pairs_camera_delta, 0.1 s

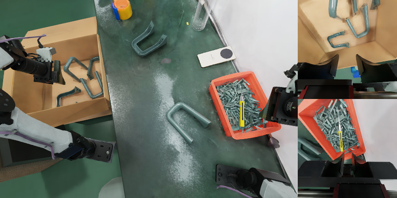R 393 51 451, 16 -7 99, 98 16 -15, 26. L -452 -86 670, 9 4 100, 99 5 -9, 61. Camera 610, -8 -29 -95

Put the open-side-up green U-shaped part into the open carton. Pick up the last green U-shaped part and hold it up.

R: position x=+0 y=+0 z=+0 rotation rx=+0.3 ry=-0.2 rz=-0.4 grip=+1 | L: position x=+44 y=-17 z=-24 rotation rx=+2.4 ry=+1.7 rz=+4.1 grip=+1
